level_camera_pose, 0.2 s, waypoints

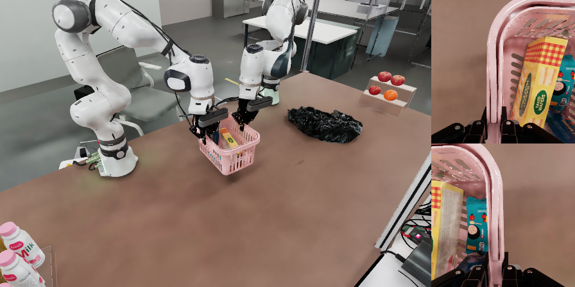R -40 683 931, 6 100 2, -86 6 -51, 17. L 124 679 1021, -6 100 -4, -84 -7 -53, 17. Camera 886, 0 60 80, 100 0 0
R490671483506600502414506449017 L531670505494600496416493447017

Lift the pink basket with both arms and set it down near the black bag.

R490669484507600504415508449000 L530669507494600497415493448000
